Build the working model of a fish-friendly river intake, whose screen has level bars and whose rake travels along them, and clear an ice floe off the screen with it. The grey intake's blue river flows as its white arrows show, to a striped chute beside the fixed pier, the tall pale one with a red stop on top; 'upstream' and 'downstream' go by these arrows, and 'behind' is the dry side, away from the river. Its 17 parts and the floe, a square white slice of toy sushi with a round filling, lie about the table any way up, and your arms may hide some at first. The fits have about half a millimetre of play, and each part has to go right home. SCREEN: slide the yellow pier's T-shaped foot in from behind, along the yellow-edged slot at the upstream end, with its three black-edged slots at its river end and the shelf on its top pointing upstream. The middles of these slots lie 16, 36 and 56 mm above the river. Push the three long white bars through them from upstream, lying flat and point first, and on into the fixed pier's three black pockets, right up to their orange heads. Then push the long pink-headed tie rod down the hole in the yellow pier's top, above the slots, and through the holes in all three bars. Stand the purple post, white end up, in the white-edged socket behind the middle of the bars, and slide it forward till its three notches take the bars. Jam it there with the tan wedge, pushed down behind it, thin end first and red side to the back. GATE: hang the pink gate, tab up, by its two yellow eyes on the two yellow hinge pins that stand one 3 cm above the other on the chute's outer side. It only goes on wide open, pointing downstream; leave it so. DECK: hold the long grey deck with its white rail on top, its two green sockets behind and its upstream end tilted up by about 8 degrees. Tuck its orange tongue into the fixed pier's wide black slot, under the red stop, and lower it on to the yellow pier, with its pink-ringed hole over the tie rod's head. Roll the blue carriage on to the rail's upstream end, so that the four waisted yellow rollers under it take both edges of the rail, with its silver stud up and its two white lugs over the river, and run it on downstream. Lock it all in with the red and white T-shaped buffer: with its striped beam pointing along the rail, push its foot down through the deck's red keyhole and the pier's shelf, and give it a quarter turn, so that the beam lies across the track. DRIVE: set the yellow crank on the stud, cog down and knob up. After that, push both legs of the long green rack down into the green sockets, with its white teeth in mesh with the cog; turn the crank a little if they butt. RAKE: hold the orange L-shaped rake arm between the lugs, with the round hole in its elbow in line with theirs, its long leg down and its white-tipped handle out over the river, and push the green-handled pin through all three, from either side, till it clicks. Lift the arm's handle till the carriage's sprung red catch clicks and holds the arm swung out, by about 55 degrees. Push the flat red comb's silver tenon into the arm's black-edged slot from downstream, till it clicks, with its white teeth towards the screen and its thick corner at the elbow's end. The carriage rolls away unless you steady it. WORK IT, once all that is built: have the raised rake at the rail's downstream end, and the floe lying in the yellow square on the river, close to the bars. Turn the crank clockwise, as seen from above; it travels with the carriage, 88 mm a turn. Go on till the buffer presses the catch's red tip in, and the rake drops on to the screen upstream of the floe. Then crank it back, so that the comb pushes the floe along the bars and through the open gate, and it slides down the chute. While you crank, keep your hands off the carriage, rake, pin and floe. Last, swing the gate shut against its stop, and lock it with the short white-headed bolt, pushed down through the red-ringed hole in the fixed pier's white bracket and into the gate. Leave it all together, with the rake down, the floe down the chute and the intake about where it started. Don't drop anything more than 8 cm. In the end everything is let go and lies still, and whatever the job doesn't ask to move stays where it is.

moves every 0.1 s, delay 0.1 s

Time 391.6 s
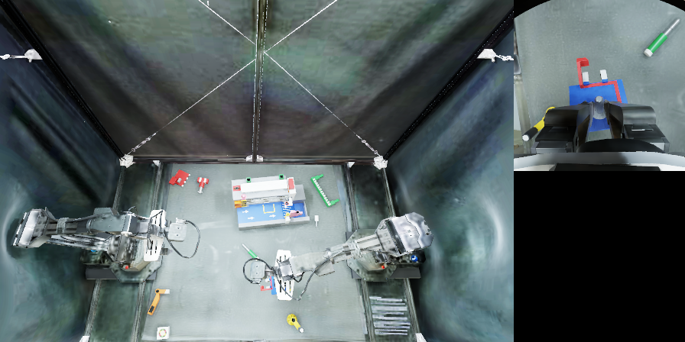C563 R525769284482598493495492400009 L440741309530595499502500600048

R453471554492500514492
R456470557493500515492
R460469559495499516492
R463469562497499517492
R467468564499500518492
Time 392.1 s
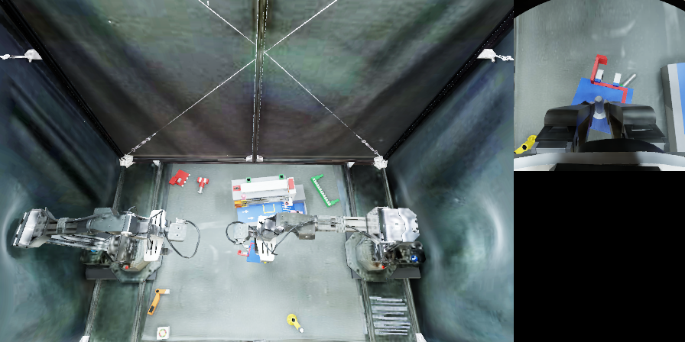C563 R507760309466593483501483402009 L440741309530595499502500600048

R471468566500500518492
R475467568502500518492
R479467569503500518492
R482467570504501518492
R485467571505501518492
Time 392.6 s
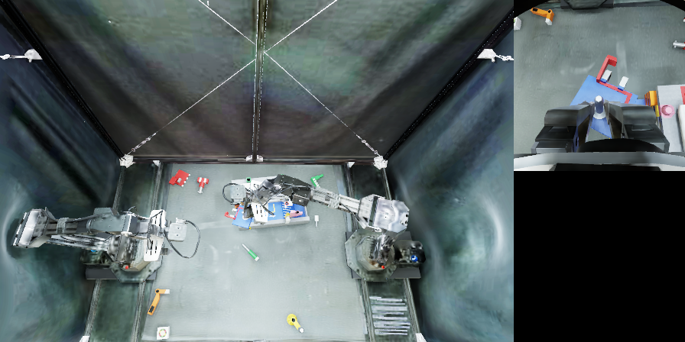C563 R497751338448584484508487401009 L440741309530595499502500600048

R487469573507502518492
R487472573508502518492
R476491552506502514492
R465510531504502510492
R464519508502501507492
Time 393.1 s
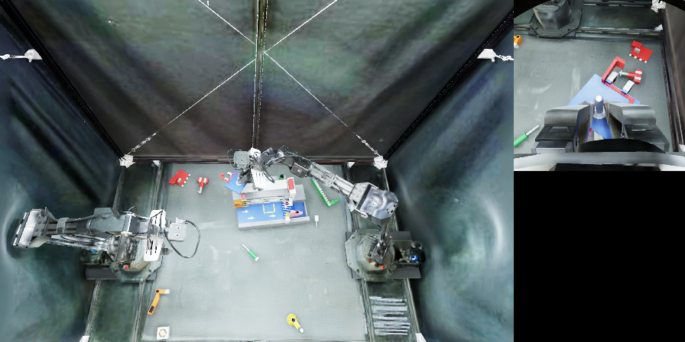C563 R490747367433574493509498400009 L440741309530595499502500600048

R468519495501500505492
R482513493500500505492
R494507495501500505492
R500501498500501504492
R501494499500502503492
